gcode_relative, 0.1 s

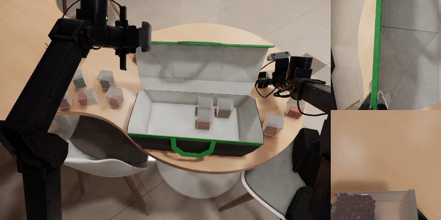R 615 -373 44, 78 7 -62, 10 -99 1, 67. L 563 103 267, 58 -55 -59, -68 6 -73, 5. Camera 0 -1 704, 57 4 -82, 2 -100 -4

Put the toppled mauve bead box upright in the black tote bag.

T1 G91 G1 X7.7 Y-7.2 Z6.3 A0.1 B-0.1 C-6.0 S34.7
T2 G91 G1 X0.0 Y0.0 Z0.0 A0.0 B0.0 C0.0 S0.0
